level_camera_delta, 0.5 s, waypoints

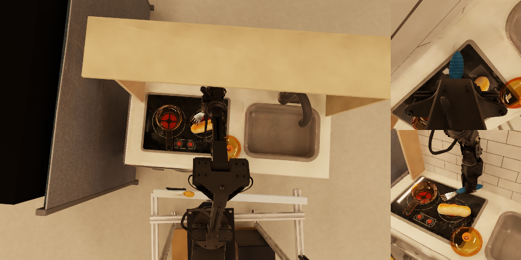R 47 859 155, -1 100 2, 69 2 -73, 21. Camera 914, -1 100 8, 100 1 0

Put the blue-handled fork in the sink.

R611497458497432499488
